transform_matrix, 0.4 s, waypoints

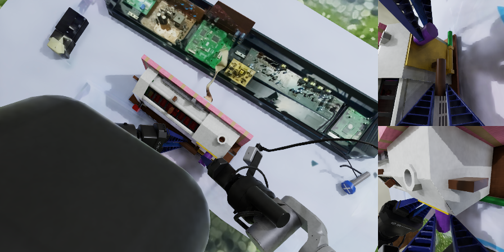R 227 -76 104, 25 68 -69, -7 -70 -72, 23. L 234 6 65, 45 -75 -48, -70 3 -71, 20. Camera 145 -71 989, 15 10 -98, 54 -84 0
right matrix: 0.967 -0.066 0.246 0.227 -0.221 -0.695 0.684 -0.076 0.125 -0.716 -0.687 0.104; gripper: 0.023
left matrix: -0.549 -0.703 0.453 0.234 -0.658 0.029 -0.752 0.006 0.516 -0.711 -0.478 0.065; gripper: 0.020

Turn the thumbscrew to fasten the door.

right matrix: 0.966 -0.060 0.252 0.227 -0.231 -0.639 0.733 -0.076 0.117 -0.767 -0.631 0.106; gripper: 0.000
left matrix: -0.544 -0.708 0.450 0.235 -0.663 0.035 -0.748 0.006 0.514 -0.705 -0.488 0.066; gripper: 0.019
